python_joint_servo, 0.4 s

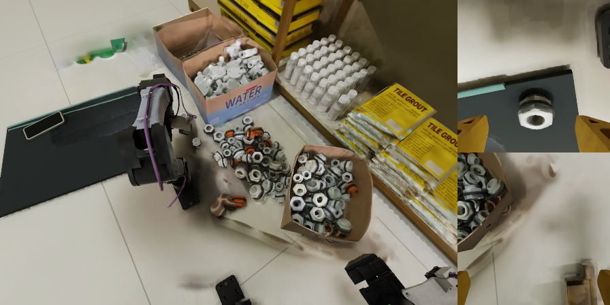R joints -12 77 98 -84 -6 -12, 271 -273 316, 47 0 -88, 1 -100 1, 93. L joints 72 66 49 -71 -13 94, 17 406 116, -21 11 -97, -38 -93 -2, 59. Camera 33 -87 784, 22 41 -89, 89 -46 1
right.servo_j([-0.218, 1.336, 1.713, -1.466, -0.098, -0.209])
right.gripper.move(0.093)
left.servo_j([1.259, 1.151, 0.850, -1.232, -0.229, 1.646])
left.gripper.move(0.059)

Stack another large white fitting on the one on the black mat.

left.servo_j([0.926, 1.082, 0.840, -1.319, -0.136, 1.436])
left.gripper.move(0.058)
